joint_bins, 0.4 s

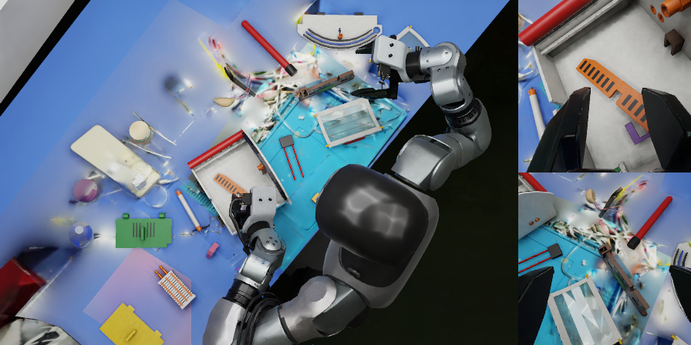R joints 10 -38 -66 -48 15 73 83, 175 -275 196, 72 35 -60, 41 -91 -4, 82. L joints -63 67 -83 -43 -66 31 43, 239 44 71, 62 -44 -65, -75 -56 -35, 37. Camera 130 154 1206, 10 -15 -98, -84 -55 0

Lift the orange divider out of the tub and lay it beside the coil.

128 128 128 128 128 128 128 255 157 96 137 136 110 105 191 118
